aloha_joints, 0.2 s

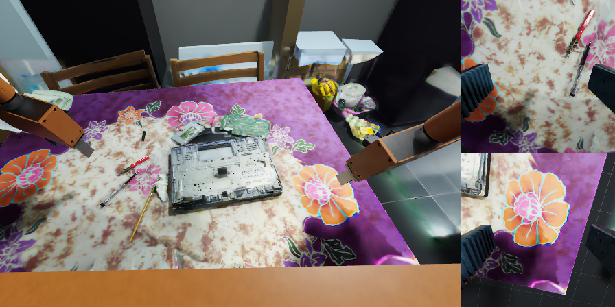R joints 58 73 -60 -121 121 33 45, 331 -296 148, 25 9 -96, 35 -94 0, 88. L joints -54 42 52 -129 -103 59 -45, 425 389 143, 21 -2 -98, -35 -94 -5, 88. Torso joints 0. Base. Head 0 52. Camera 57 1 552, 63 -1 -77, -2 -100 0
[-0.948, 0.735, 0.902, -2.254, -1.789, 1.035, -0.781, 1.00, 1.004, 1.268, -1.046, -2.117, 2.108, 0.573, 0.784, 1.00, 0.000, 0.000, 0.000, 0.000, 0.000, 0.907]

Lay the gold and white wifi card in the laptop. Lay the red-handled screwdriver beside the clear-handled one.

[-0.789, 0.884, 0.799, -2.087, -1.865, 1.065, -0.602, 1.00, 1.004, 1.268, -1.046, -2.117, 2.108, 0.573, 0.784, 1.00, 0.000, 0.000, 0.000, 0.000, 0.000, 0.906]
